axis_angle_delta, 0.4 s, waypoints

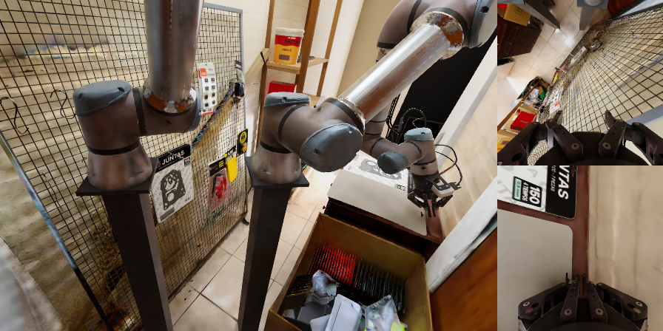R -79 -820 33, -33 -38 -86, -57 -65 50, 8. L 377 153 618, 51 3 -86, -1 100 3, 88. Camera -564 4 563, 83 -20 -53, -18 -98 9

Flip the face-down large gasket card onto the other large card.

right position: 0.1 0.2 -1.2; rotation: 0.71 -0.67 -0.20 0.3; gripper: 0.8
left position: 0.0 0.0 0.0
